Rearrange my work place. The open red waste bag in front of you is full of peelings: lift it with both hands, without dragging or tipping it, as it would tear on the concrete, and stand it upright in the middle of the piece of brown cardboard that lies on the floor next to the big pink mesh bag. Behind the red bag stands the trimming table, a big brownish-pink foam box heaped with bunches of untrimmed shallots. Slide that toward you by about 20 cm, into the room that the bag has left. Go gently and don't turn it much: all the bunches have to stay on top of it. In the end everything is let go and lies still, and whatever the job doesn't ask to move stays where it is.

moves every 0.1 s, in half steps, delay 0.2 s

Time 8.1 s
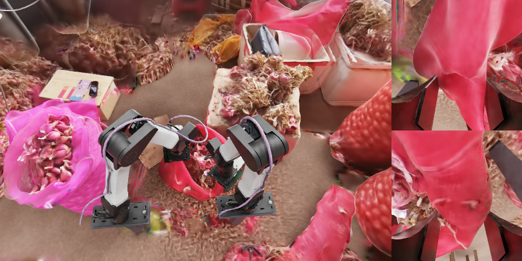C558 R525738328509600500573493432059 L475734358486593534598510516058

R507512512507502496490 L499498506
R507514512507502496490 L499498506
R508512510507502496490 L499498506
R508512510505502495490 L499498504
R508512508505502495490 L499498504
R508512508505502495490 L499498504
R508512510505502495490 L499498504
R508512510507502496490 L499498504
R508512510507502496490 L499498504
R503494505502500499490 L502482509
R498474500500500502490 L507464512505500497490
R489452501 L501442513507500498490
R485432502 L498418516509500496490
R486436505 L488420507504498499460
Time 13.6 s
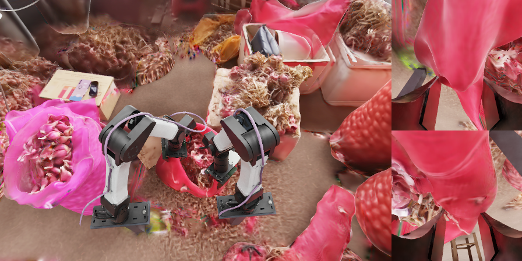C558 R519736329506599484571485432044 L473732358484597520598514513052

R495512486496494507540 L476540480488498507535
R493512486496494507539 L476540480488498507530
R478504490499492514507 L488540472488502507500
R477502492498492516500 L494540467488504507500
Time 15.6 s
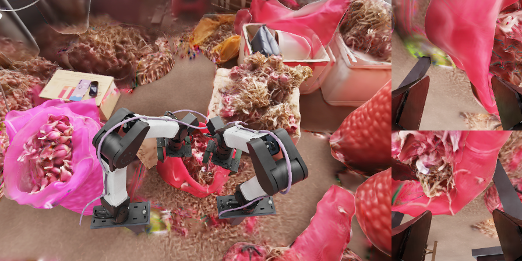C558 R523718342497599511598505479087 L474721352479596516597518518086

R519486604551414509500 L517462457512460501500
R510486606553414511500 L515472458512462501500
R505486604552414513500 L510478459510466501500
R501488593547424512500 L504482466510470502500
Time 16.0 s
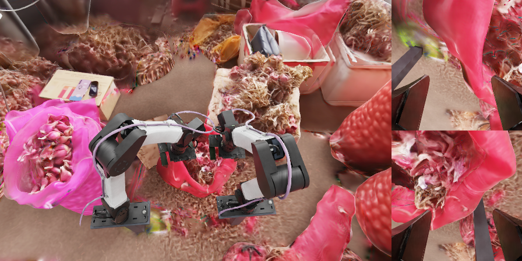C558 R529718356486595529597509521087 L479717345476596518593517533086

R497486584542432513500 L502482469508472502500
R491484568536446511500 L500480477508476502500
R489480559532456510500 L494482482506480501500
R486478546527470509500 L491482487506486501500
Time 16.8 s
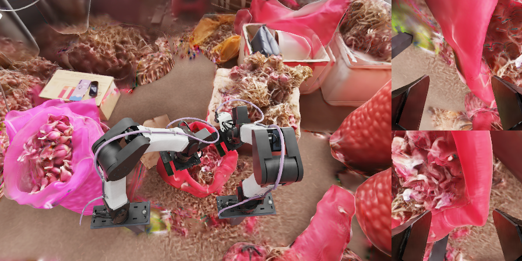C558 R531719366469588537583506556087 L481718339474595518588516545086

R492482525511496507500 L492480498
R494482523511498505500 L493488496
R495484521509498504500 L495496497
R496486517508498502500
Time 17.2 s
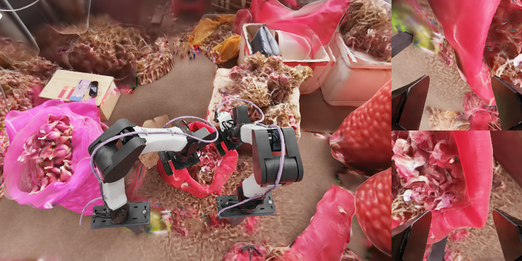C558 R530718367467586538582507557087 L481715339473594519587515547086

R499488514
R499490510
R501494504
R501496502
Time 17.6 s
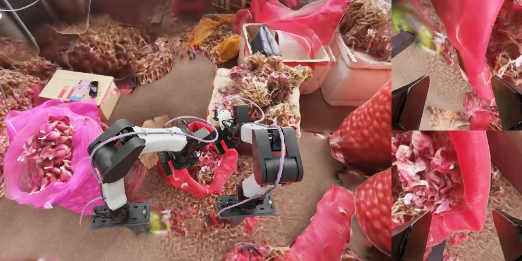C558 R530717369465585540581506558087 L480715339472594519587516547086

R501496502
R501496502
R501496502
R500496500
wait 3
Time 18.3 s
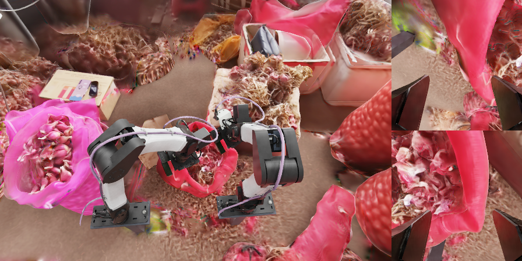C558 R530716370465584541581505558087 L480715339472594519587516547086

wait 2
R507516512501500494500 L504510516498502501500
R514528526505500489500 L507522531
R518558534508500485500 L509550539497502503500
R522584536509500482500 L513578547497502503500
R518590525508500485500 L515588539
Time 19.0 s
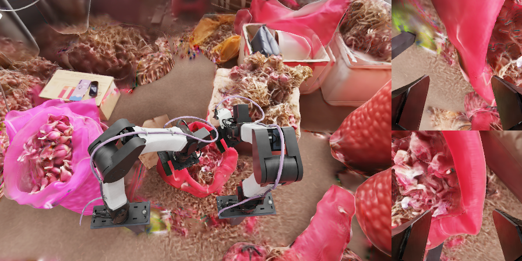C558 R530719372467584542581503559087 L480717340471594518587518547086

R514588512505502489500 L518582534
R510572502504502493500 L519568530505502495500
R508562502506502493500 L514562524505502497500
R507544498503502495500 L506550516
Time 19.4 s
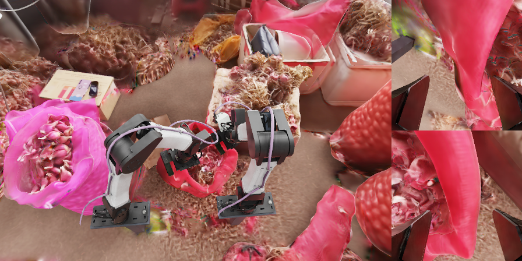C558 R532731376470585544581499559087 L481728343470594516587520546086

R508534494 L503538513
R506528491500500494460 L499526510500500500460
R506526491499500496460 L498522508500500500460
R510526492500502492460 L496522507500500502460
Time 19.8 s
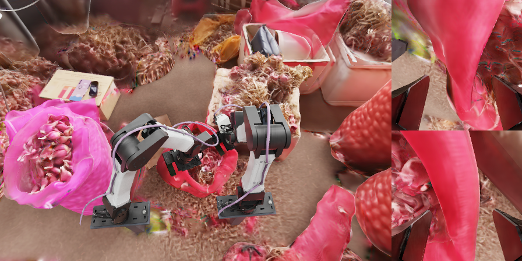C558 R531733376468584545581499559072 L482731344471594518587518546070

R515526489499504489460 L496522507500500502460
R512526486499502489460 L495518505500500502460
R508526484496500491460 L493514502500500502471
R508526484496500491460 L493514502500500502471
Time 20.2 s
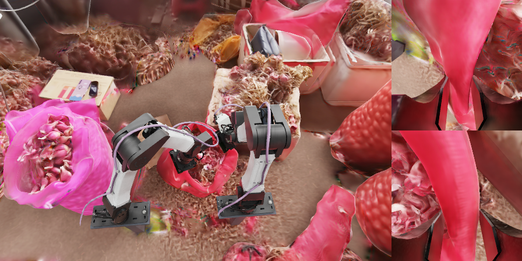C558 R532732377469583546581498558048 L482732344471594518587517546029

R508526484496500491460 L493514502500500502471
R508526484496500491490 L493514502
R508526484496500491490 L493514502
R508526484496500491490 L493514502
R508526484496500491490 L493514502
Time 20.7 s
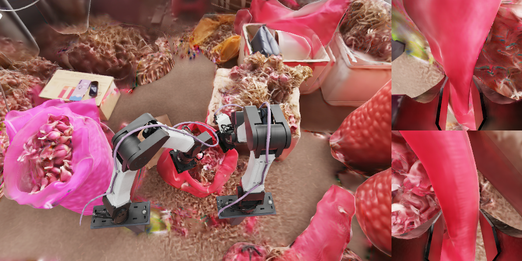C558 R532732377468583546581498558048 L482732344471594518587517546029

R508526484496500491490 L493514502
R508526484496500491490 L493514502
R508526484496502491490 L493514502
R502492499501500496490 L498494501
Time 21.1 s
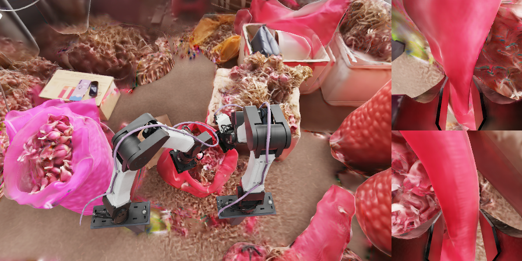C558 R532732377468583547581498558048 L482732344471594518587517546029

R497456514508500502490 L500476502502500500490
R491440510508500502490 L495460497
R487426509510500502490 L491444494
R480420515514500503490 L490432489503500497473
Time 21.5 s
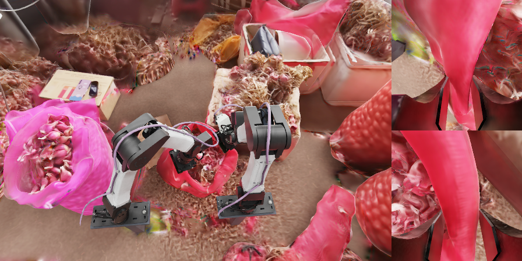C558 R532731375469584545581499559048 L481732344470594518587519546027

R473420516515500506490 L488424483501500494475
R472444505509502506490 L484430475499502496476
R477468492500504506490 L484440475497502497476
R486480499500504506490 L492452482
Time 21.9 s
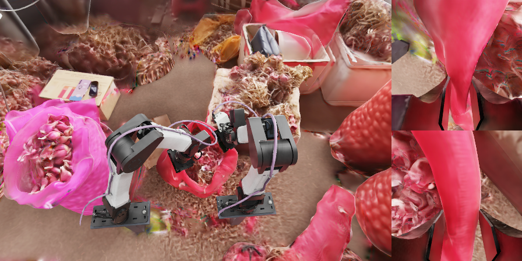C558 R529723373470584545580496560047 L479726343470593519586518548025

R493484502501504504490 L499460487
R494482509505504503490 L502462492
R495480511505504503490 L503462495
R497480512505504503490 L503460495
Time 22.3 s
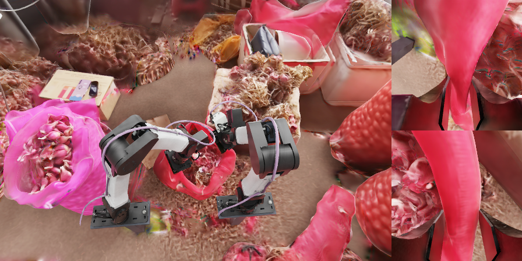C558 R528723372470585544580498560047 L478726341470594517586519547025

R497480512507504504490 L503460495
R497482514507504504490 L505464497
R498488516507502504490 L506472500
R500492516506502501490 L508480502
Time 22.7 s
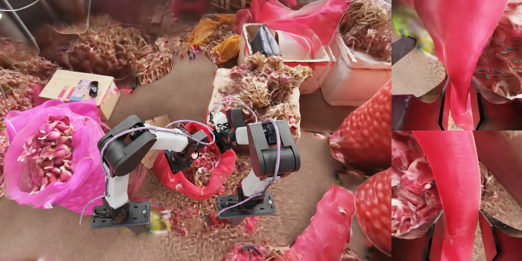C558 R527721371468584544580499560047 L477723341469594517586520547025

R502496515506502500490 L512488503
R506496516507502498490 L514492503501502494490
R506496516507502498490 L516496504501502494490
R506496516507502498490 L516496504501502494490
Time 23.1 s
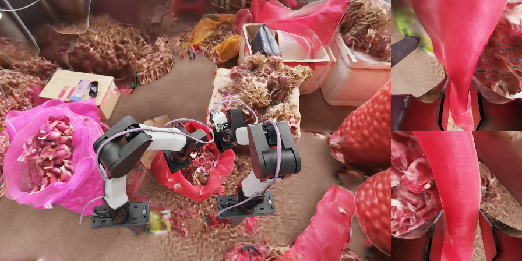C558 R527721371467584543580501560047 L476721340469593517586520547025

R506496516507502498490 L516496504501502494490
R506496516505502497490 L516496504
R504496516505502497490 L514498503
R505496514505502497490 L514498503
R505496514 L513498505
R505496514 L511498505
R505496514 L511500505
R503496513 L511500505
R503496511 L509498504
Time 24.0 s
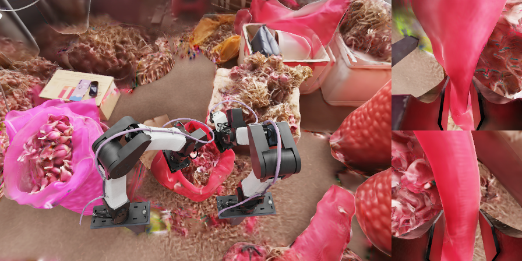C558 R527721371467584544580500560047 L476721341469594518586519547026

R502498509 L508500502
R500498508 L506500500
R500498506 L504500499
R499500506 L504500499
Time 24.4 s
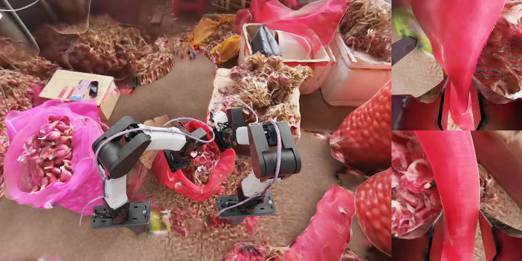C558 R527721372468584545580499560047 L477721341470594518586518548026

R499500506
R497500503
R497498503
R495498503 L501502496
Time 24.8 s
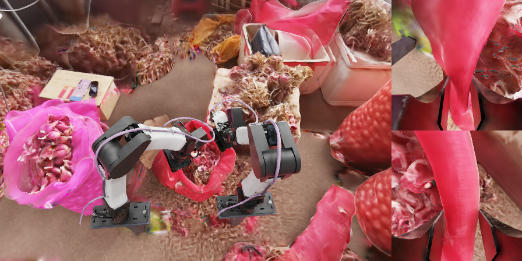C558 R528721372469584545581498559047 L477721342471594519586518548026

R495498503 L499502496
R495498503 L499502496
R495498503 L499502496
R484494504 L490498499
R476488506 L479494501
R453480513 L455486507
R434474516 L433480512
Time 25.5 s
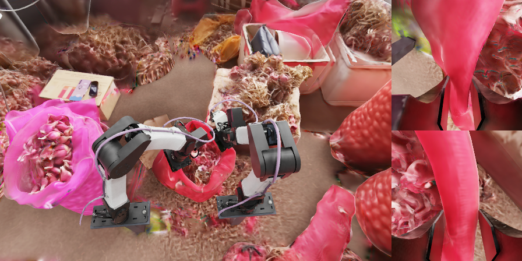C558 R528721373470584546581497559046 L477720342471594519586517548027

R412478523497506505490 L405484525497506503490
R404486529492508506490 L391490540497510505490
R399498542488514505490 L382500559495514505490
R399506551486516505490 L378508574495518505490
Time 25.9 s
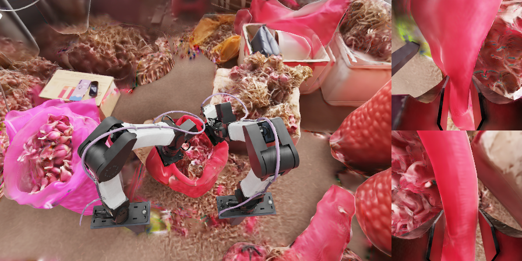C558 R515715381469581550579493561046 L466715348472594520585515550027

R410508564487518503490 L386514593495522503490
R423510569487522503490 L395516604495524503490
R436510575485524502490 L407516615493526502490
R444514577484524498490 L416526619489526503490
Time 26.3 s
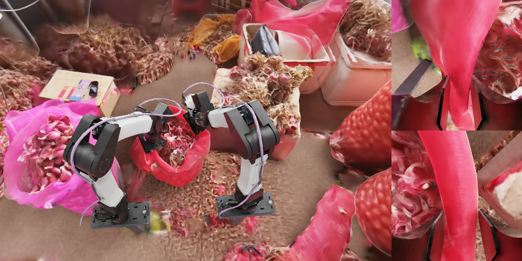C558 R496714395468580551581494559046 L446713364471593523586515548028

R445518577484522496490 L419536616485524500490
R447524571483520496490 L422542606482522499490
R450528566481518495490 L425550594480520497490
R451532564479516495490 L427554587478516497490
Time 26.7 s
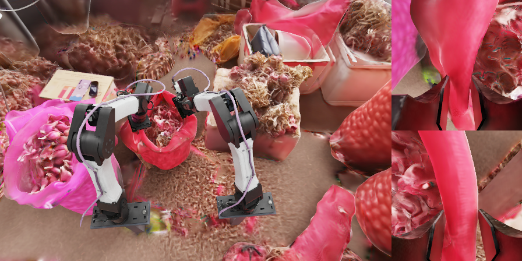C558 R484713416471578556586495551046 L432711389471591529590516541028

R456532551479514495490 L432556572476514496490
R459534539477512494490 L440556557474512496490
R471538517475510494490 L451564531472508495490
R476546504475508494490 L458570512471506493490
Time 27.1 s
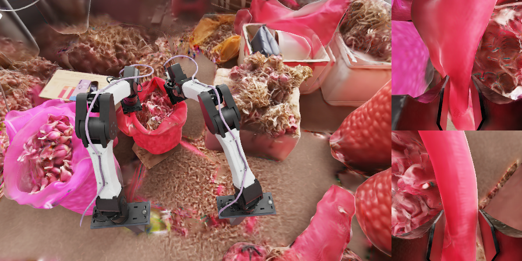C558 R473714437475576559589494545046 L420711413471590534592516534027

R489566479473506493490 L471590484469502492490
R499582465473504493490 L482604466469500492490
R505590454475502494490 L491612452471498493490
R507588454477502494490 L493610453473498491490
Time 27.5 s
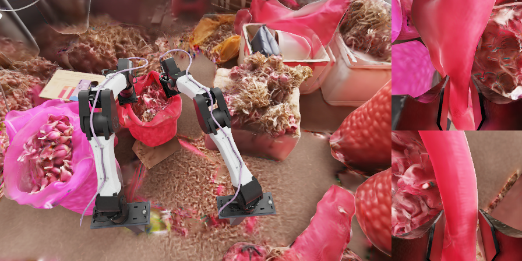C558 R470719441476578558590495544046 L416715419472590533593518531027

R506578450481500495490 L496600451479496493490
R507574446482500498490 L497596446481496493490
R508572442484500498490 L497594439481494493490
R509564438484500498490 L499584440483494494490
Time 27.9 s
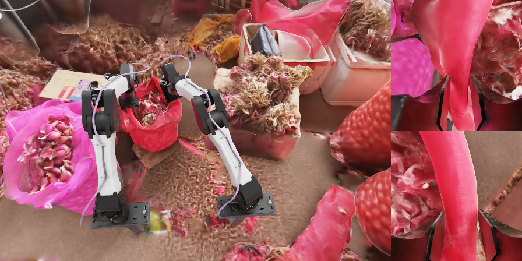C558 R470725440477579556590495544046 L416721417473591531594518529027

R510556445482502498540 L500576444483494494540
R511554449482502498540 L499574448484492492540
R509554449478500497537 L496572451483490494540
R508566436474498498505 L477566453484482500522
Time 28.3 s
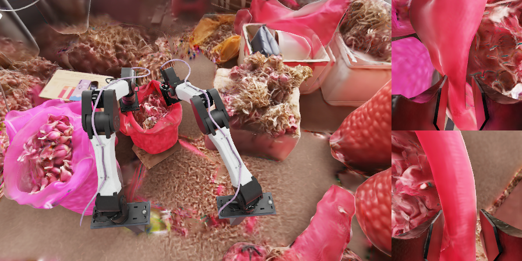C558 R471725440478576561591493542082 L419723415478593530596516524064

R495560431471494499500 L464564454485478502518
R487560420467490500500 L462564453484478504508
R498562417465488493500 L467560461486480505500
R513552431468492490500 L469548474490482506500
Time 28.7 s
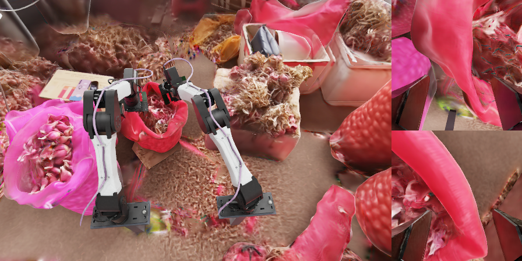C558 R470726441478574563592495539086 L421726413480594528597514522086

R526542447472496489500 L475540483493486504500
R528522447472496489500 L487514484495490505500
R528504445474496489500 L497484489497496503500
R526476445474496487500 L503444495
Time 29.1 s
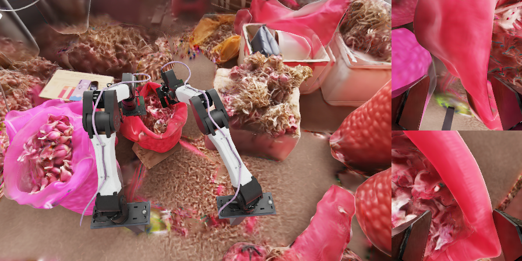C558 R469728439475575561591496541086 L417731410477595523594516528086

R529448443476498488500 L508416494
R528430447478498488500 L510394494
R523414458486500490500 L510376494
R519414472492500492500 L507380496
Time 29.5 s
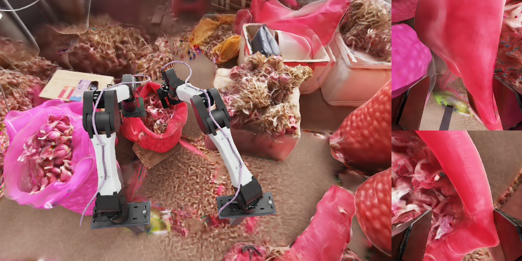C558 R470726434476580554590498543087 L418729409476595522594516531086

R518422480496502493500 L505396497
R514438485496502493500 L506422493
R513448489498502493500 L506440493
R510450492500502494500 L505446497
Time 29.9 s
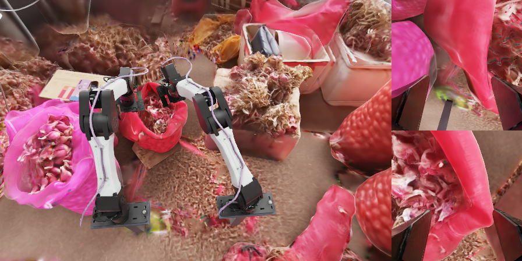C558 R472720432476583551590499543087 L418719409476594522593517531086

R509450496 L505446503502506500500
R509450498 L507446506504506501500
R509450498 L504450507506506501500
R506452500 L503464505
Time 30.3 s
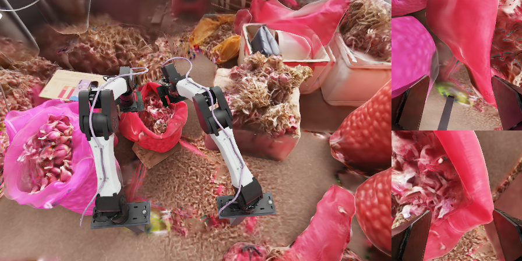C558 R472720431477583550590499543087 L418717408476595521593517531086

R506464500 L501486502
R509486498 L502504499
R512506495498502493500 L503510497
R511516497497502495500 L502510499
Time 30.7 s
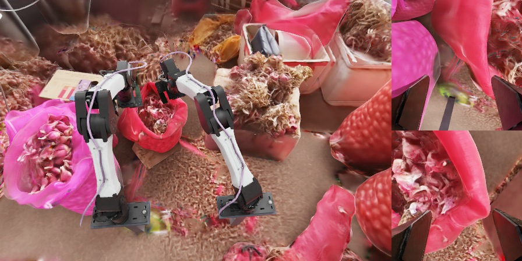C558 R471712432476582552590499543087 L417711409475594524594517530086

R507514498 L502510499
R504512501 L500510498
R502512500 L500510498
R502512500 L500510498
